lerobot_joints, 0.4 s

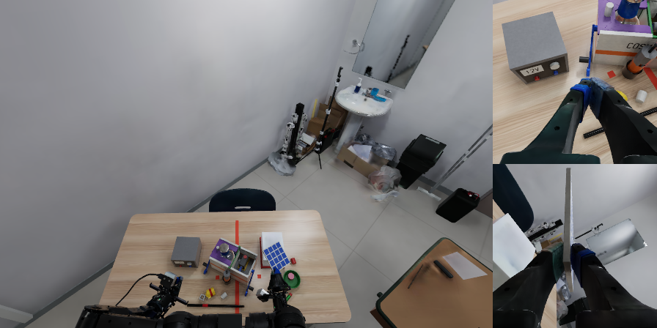R joints -35 11 -2 95 -51 -37 19, 248 -173 215, 98 6 17, -13 -41 90, 5. L joints 12 -112 58 127 -78 11 -40, 212 226 247, 78 -34 -53, -40 -92 0, 0. Camera -86 -20 1222, 70 -3 -71, -3 -100 2
{"right_j1.pos": -35.0, "right_j2.pos": 11.5, "right_j3.pos": -1.6, "right_j4.pos": 95.2, "right_j5.pos": -51.0, "right_j6.pos": -37.3, "right_j7.pos": 18.6, "right_grip.pos": 5, "left_j1.pos": 12.1, "left_j2.pos": -111.6, "left_j3.pos": 58.3, "left_j4.pos": 127.1, "left_j5.pos": -78.2, "left_j6.pos": 11.5, "left_j7.pos": -40.2, "left_grip.pos": 0}

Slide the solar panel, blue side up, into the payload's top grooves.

{"right_j1.pos": -31.2, "right_j2.pos": 17.1, "right_j3.pos": 3.4, "right_j4.pos": 81.0, "right_j5.pos": -61.8, "right_j6.pos": -42.6, "right_j7.pos": 35.1, "right_grip.pos": 0, "left_j1.pos": 12.1, "left_j2.pos": -111.6, "left_j3.pos": 58.3, "left_j4.pos": 127.1, "left_j5.pos": -78.2, "left_j6.pos": 11.5, "left_j7.pos": -40.2, "left_grip.pos": 0}
